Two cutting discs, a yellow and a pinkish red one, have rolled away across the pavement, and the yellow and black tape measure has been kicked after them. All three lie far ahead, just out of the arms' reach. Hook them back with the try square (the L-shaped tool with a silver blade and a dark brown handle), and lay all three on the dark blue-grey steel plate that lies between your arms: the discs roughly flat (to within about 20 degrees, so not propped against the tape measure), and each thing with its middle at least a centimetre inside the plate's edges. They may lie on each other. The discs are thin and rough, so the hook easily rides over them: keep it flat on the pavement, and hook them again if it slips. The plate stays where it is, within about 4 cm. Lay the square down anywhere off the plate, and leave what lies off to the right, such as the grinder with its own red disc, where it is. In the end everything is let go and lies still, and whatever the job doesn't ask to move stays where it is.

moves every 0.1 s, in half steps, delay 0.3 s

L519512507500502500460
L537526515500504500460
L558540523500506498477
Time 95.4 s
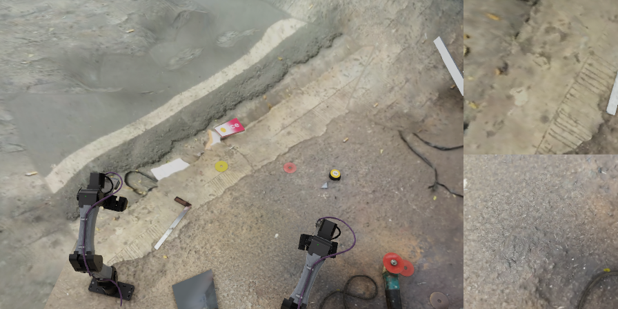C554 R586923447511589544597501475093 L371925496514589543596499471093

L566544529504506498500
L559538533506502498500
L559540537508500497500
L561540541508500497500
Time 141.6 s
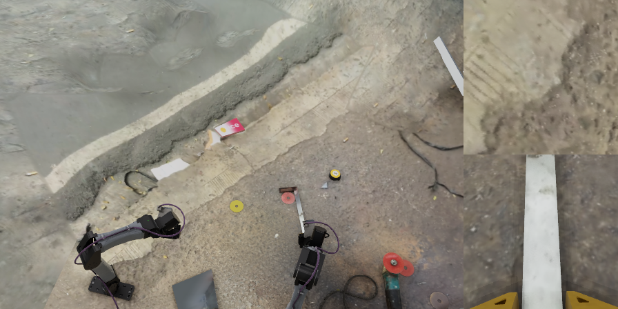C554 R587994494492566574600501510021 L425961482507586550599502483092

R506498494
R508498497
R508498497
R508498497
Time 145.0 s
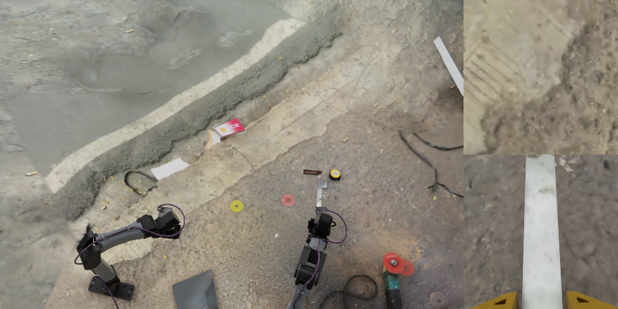C554 R604979506515560579599497484021 L425961482507586550599502483092

R575434582532520493490
R554442570528514494490
R545448563528512496490
R541448563528510494490
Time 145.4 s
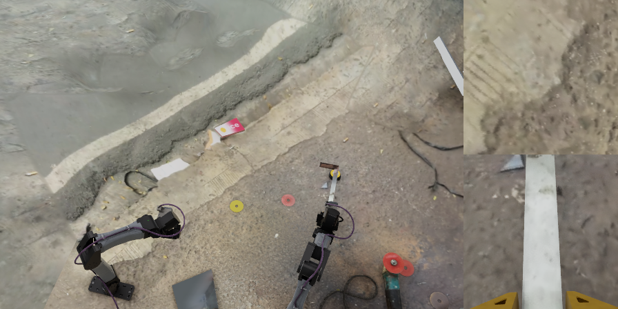C554 R616976513525555580596497472021 L425961482507586550599502483092

R539448565528508494490
R537446561528508494490
R533444558527506492490
R528442554525506492490
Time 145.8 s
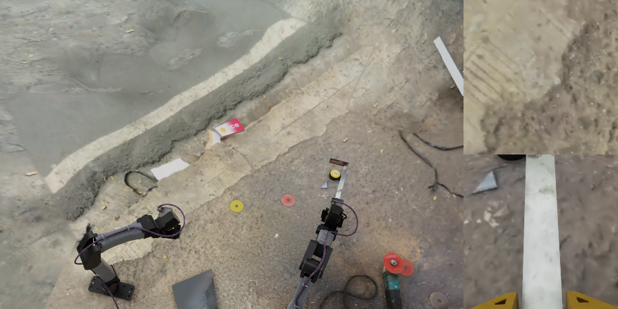C554 R623976517531553579594498465021 L425961482507586550599502483092

R524442554525504492490
R522444554525504492490
R522448552526504494490
R522450548524504494490
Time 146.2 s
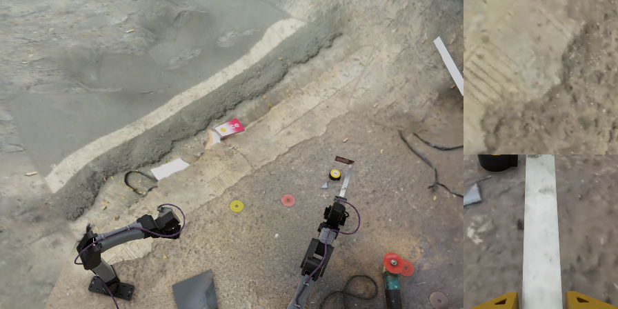C554 R627976520535551579592498461021 L425961482507586550599502483092

R516452545524502494490
R511450541521500492490
R507450542521498492490
R507450542521498492490
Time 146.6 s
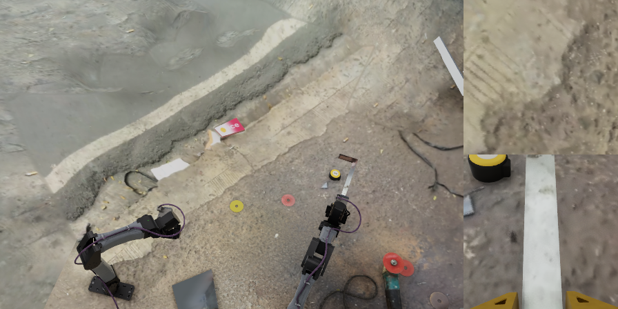C554 R630975522537549579591498458021 L425961482507586550599502483092

R507450542521498492490
R505450542521498492490
R505452536522498494490
R500458528518498495490
R498464522516498495490
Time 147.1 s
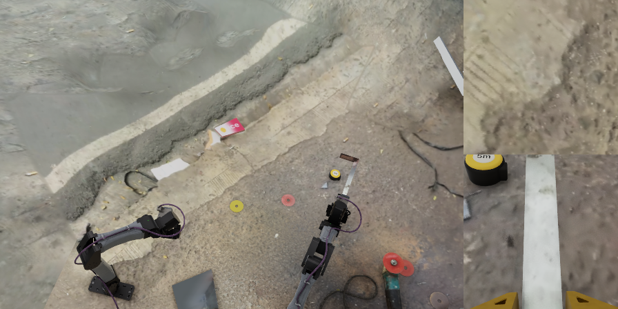C554 R631974523538549579591498458021 L425961482507586550599502483092

R497474516512498495490
R499486508506498498490
R498496504
R498504500
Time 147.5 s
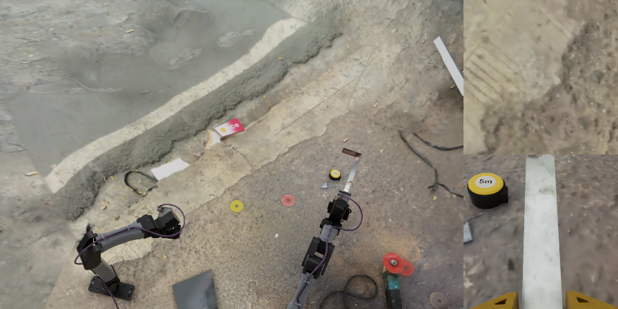C554 R632970525539543582590499457021 L425961482507586550599502483092

R498504500
R498504498
R498504498
R498502498
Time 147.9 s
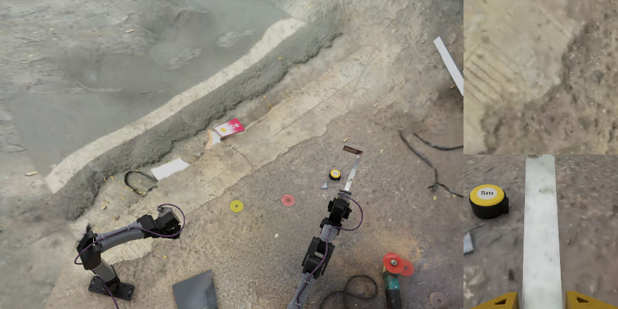C554 R632968526540540583590499457021 L425961482507586550599502483092

R498504498
R498504498
R498504498
R498504498
R498522498492498505490
R496542498483494507490
R496558498475492510490
R494574496469490513490
R489594493461486515490
R487610491453484518490
R487596489457486517490
R486586481461488515490
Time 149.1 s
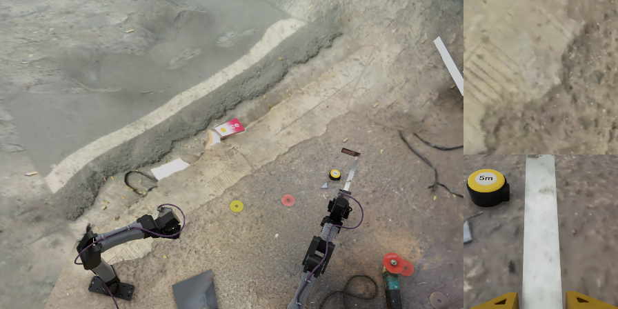C554 R632974528536547580591499459021 L425961482507586550599502483092

R488574475465488515490
R490554479473490512490
R493542483479492510490
R492532475485494507490
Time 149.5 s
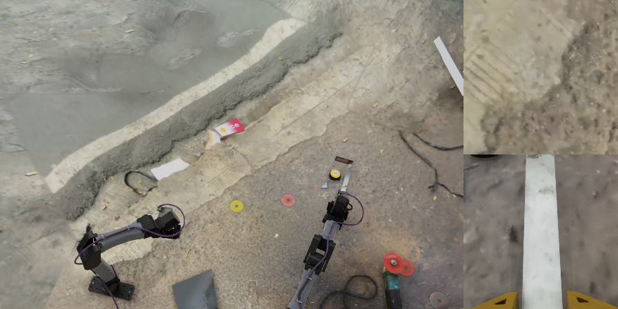C554 R632985529529561573593499464021 L425961482507586550599502483092

R491524469488494505490
R489522461490494505490
R486522451490496505490
R481504441492496505490
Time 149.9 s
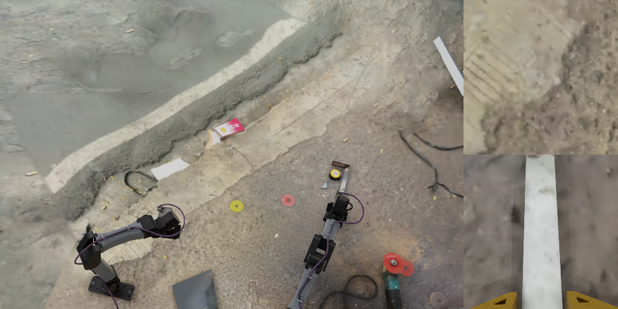C554 R631989529526566570594499466021 L425961482507586550599502483092

R476492426490496505490
R468488404488496505490
R464490395490496503490
R473492416492496503490
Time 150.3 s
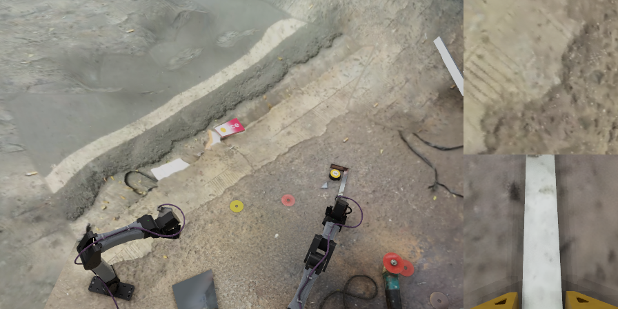C554 R629993525525566570594500466021 L425961482507586550599502483092

R471492418492496503490
R471494412494496502490
R472492422492496503490
R469490416492496503490
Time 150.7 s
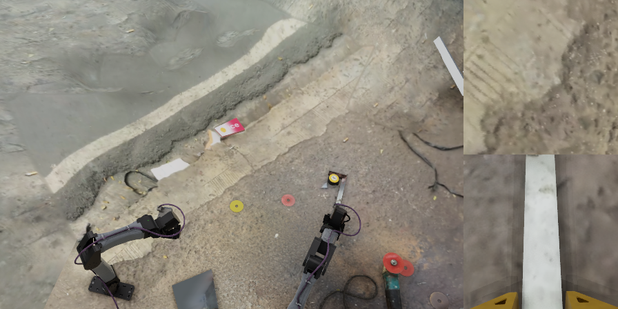C554 R625992514525568569594500466021 L425961482507586550599502483092

R469492412494496502490
R472494422494496502490
R469492418494496502490
R467494414494496500490
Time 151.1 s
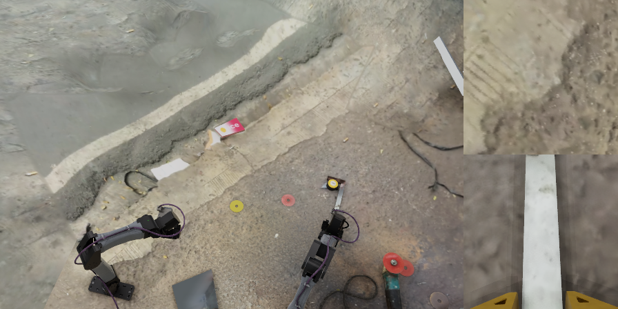C554 R622992505525568569594500466021 L425961482507586550599502483092

R470494424494496500490
R470492424494496500490
R472494428496496502490
R470496424496496502490
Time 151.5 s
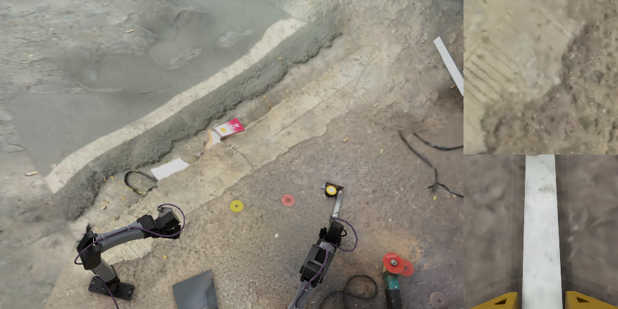C554 R618992495525568569594500466021 L425961482507586550599502483092

R477494440496496502490
R480494447496496500490
R478494452496496500490
R478494450496496502490
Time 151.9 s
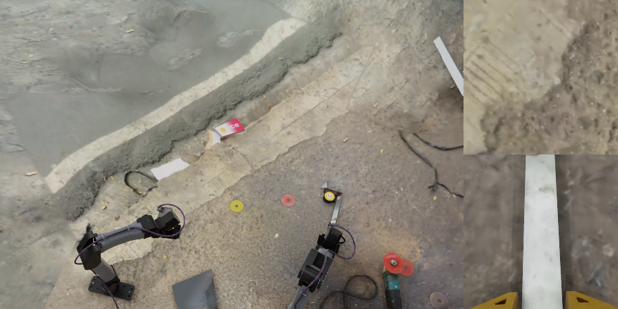C554 R615992487525569568594500466021 L425961482507586550599502483092

R480494453496496502490
R481496457496496502490
R483496463496494502490
R483496463496494500490
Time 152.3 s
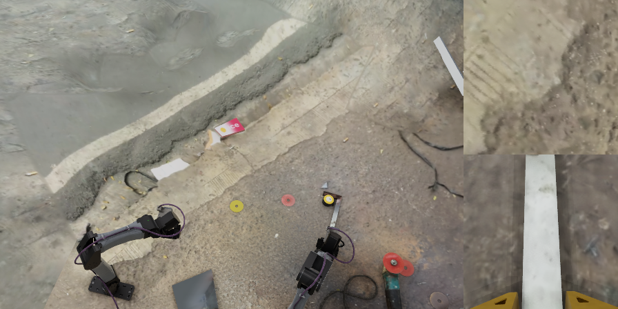C554 R614992483525569568594500466021 L425961482507586550599502483092

R481496461496494500490
R479496458
R481496461
R484496469
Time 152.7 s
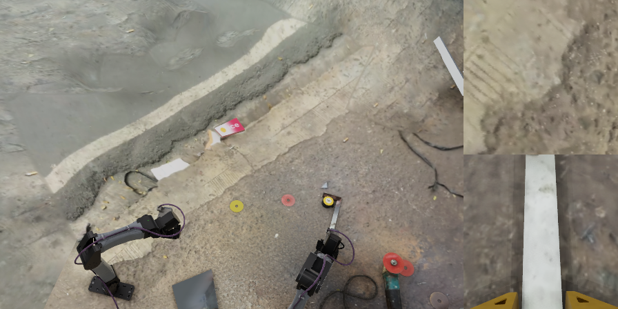C554 R613992481525569568594500466021 L425961482507586550599502483092

R486496473
R486496475
R486496475
R486496475
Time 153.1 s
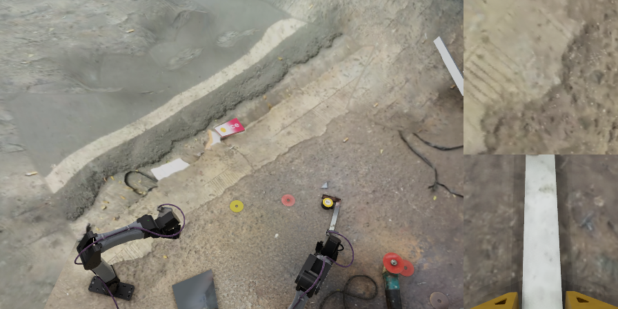C554 R613992479525569568594499466021 L425961482507586550599502483092

R486498479
R489500487
R491502493
R494504496
R496504496
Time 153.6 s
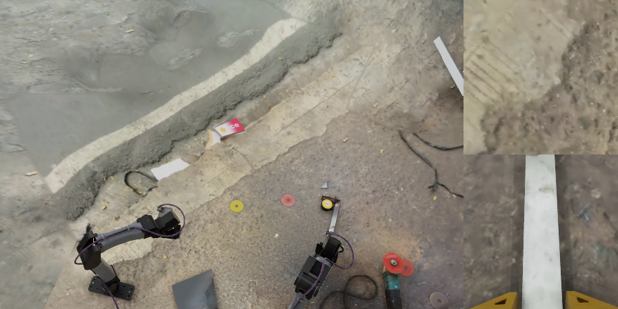C554 R612991476525569568594499467021 L425961482507586550599502483092

R496504498
R498504498
R500504498
hold
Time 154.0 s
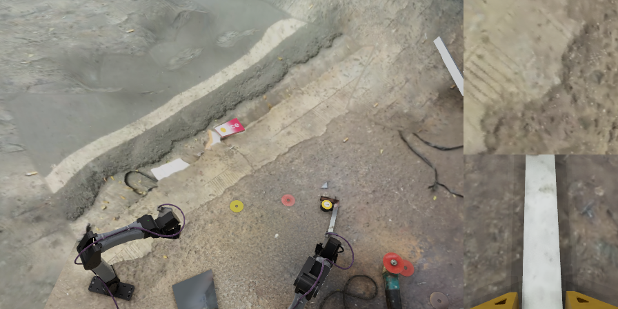C554 R611991476524569568595499468021 L425961482507586550599502483092

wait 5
R503496508502502500490
R505490518506502500490
R524482524508502497490
R541474531510502497490
R568472527512502497490
R590474521512502495490
R585496511508500497490
R565520505
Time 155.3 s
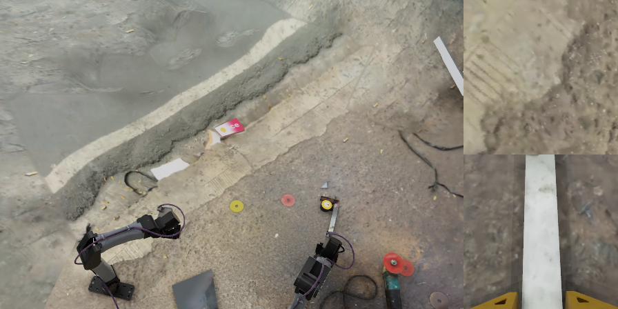C554 R613989476523569568595500468021 L425961482507586550599502483092

R531534512498494500490
R511534517498492500490
R506522524500492500490
R510512525502494498490
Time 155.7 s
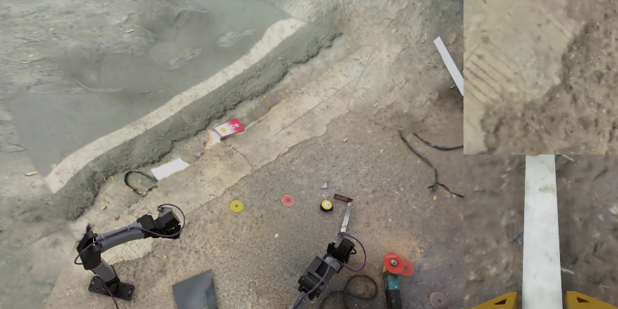C554 R625988475527567569593500464021 L425961482507586550599502483092

R510506525504496498522
R510506523504496498522
R510508521502498498516
R509512517
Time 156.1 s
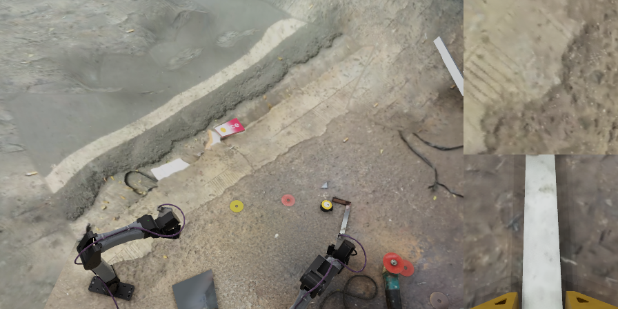C554 R625991475524569568594500466024 L425961482507586550599502483092

R509514515
R507516513
R505500510
R502480504
